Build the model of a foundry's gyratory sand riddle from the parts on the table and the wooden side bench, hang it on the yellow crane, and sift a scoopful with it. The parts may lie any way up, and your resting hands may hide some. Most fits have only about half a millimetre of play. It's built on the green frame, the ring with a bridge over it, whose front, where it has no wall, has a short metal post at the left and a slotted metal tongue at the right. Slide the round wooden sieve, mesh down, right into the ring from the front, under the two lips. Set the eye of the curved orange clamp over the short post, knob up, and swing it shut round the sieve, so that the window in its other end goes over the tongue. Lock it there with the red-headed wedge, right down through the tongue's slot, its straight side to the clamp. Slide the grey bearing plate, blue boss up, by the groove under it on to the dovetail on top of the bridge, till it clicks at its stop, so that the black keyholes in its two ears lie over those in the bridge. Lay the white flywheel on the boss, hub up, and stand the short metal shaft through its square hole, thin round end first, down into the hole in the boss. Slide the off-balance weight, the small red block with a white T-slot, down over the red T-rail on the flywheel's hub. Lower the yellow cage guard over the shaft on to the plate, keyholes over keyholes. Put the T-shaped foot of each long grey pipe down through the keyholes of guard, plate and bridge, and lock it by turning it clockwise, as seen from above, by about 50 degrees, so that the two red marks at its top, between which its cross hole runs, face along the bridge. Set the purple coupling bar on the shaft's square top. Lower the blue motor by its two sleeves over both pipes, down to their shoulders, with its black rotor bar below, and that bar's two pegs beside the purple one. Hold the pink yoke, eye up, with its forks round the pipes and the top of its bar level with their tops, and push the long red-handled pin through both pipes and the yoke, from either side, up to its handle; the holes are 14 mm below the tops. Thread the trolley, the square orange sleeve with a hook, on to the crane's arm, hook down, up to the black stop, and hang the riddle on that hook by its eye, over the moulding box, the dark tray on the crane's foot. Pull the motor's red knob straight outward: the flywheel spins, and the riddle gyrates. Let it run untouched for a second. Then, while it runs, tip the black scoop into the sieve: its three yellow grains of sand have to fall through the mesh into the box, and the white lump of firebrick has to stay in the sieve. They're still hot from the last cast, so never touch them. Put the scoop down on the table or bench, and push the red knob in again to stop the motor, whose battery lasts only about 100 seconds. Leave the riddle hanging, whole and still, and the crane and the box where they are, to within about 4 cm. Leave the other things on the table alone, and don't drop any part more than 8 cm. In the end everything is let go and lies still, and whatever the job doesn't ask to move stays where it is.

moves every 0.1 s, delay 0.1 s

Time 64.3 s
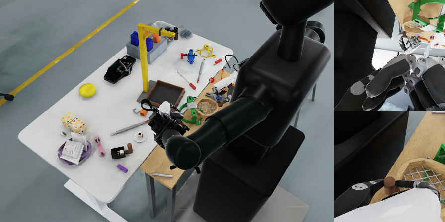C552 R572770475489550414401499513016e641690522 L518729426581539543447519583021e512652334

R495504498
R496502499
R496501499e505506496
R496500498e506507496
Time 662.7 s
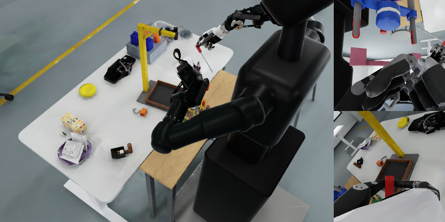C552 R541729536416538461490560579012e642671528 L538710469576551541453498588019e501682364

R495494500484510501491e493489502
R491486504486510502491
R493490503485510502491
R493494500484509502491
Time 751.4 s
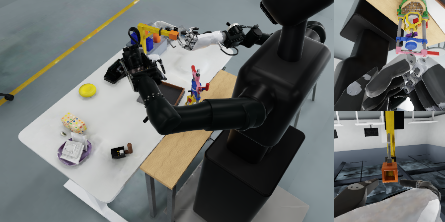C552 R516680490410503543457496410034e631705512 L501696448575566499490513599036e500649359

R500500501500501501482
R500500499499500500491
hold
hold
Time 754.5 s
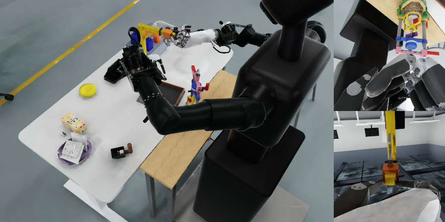C552 R509680493410503544456495410020e625705511 L501696448575566499490513599036e500649359

R497500501
R496500501
R495499502
R495499502
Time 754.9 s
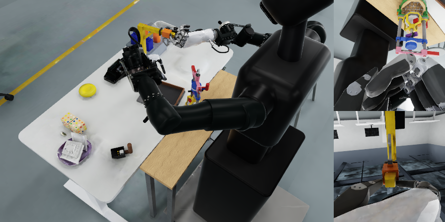C552 R508680494410503544456495410020e624705511 L501696448575566499490513599036e500649359

R497499501
R497500501
R496500501
R496500502
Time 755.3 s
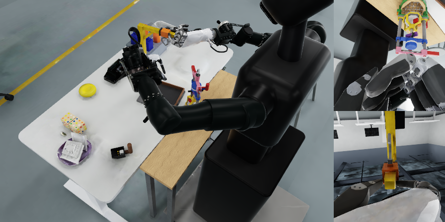C552 R506680494410503544456495410020e623705511 L501696448575566499490513599036e500649359

R496499502
R500500500
R500500500
R501500500
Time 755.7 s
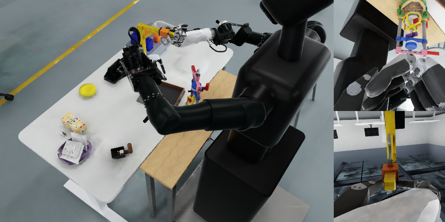C552 R506680495410503544456495410020e622704511 L501696448575566499490513599036e500649359

R501500501
R502501501
R502501501
R502501501
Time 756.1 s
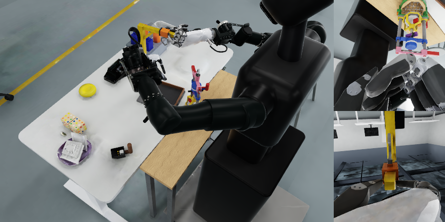C552 R506680495410503543457495410020e622704511 L501696448575566499490513599036e500649359

hold
hold
hold
R505498499
R510495497
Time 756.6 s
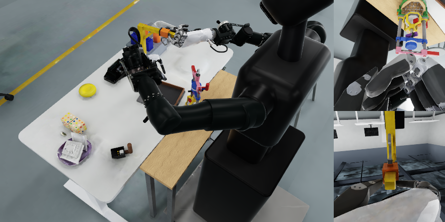C552 R507680494410503543457495410020e623705511 L501696448575566499490513599036e500649359

R512494496
R510496496
R511494496
R513492495
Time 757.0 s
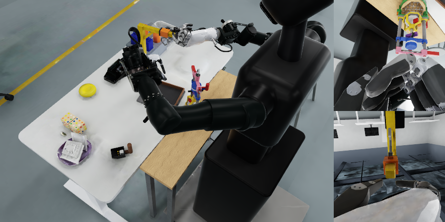C552 R511677493410503544456495410020e626705512 L501696448575566499490513599036e500649359

R514489495501500500500
R514487497502500501500
R514483504506501502500
R514482510510502503500e508496504
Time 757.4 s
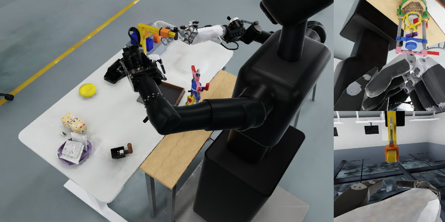C552 R516672491410501544456496410020e629704513 L501696448575566499490513599036e500649359

R512484509514503504500e508497504
R510491505515503504500
R510494504516503505500
R510495504517502506500
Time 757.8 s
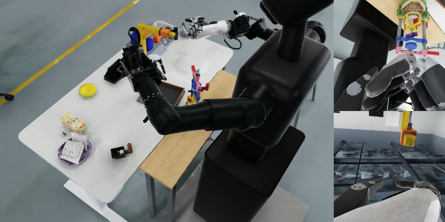C552 R521666495413486547452511413020e633702515 L501696448575566499490513599036e500649359

R510498503518502506500
R509499502518502506500
R508501501517501506504
R508501501517501506500e514490507
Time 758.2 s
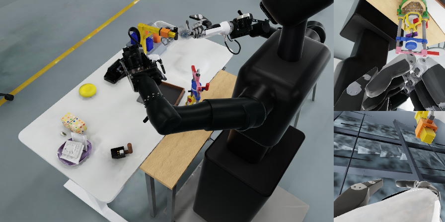C552 R525664496417465543447528420020e638701516 L501696448575566499490513599036e500649359

R507503502517501506500e513489507
R507501503517501507500
R506503503517501506500
R506504502517501506500
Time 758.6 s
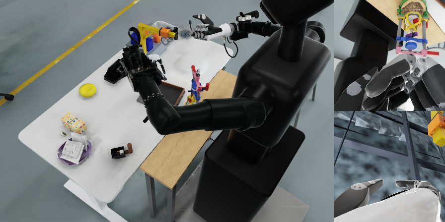C552 R528664496422447532443541429020e642697518 L501696448575566499490513599036e500649359

R506504502517500506500
R506504501517499506500
R505504502517500506505
R505504501517500507505
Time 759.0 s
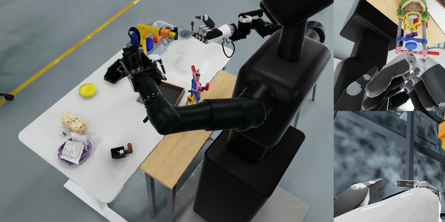C552 R531665496428433516438552441020e645695519 L501696448575566499490513599036e500649359

R505504501517499507505
R505504501517498506500
R504504500518498506500
R504504500518498507500
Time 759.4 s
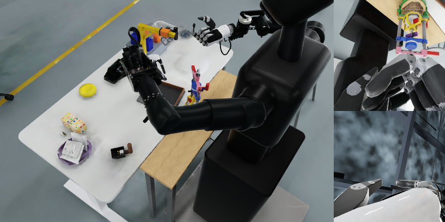C552 R533667495435424496434559454022e647692520 L501696448575566499490513599036e500649359

R504504500517498507500
R504504500517498506500
R504505499518498506505
R503505499518498506505e498484507
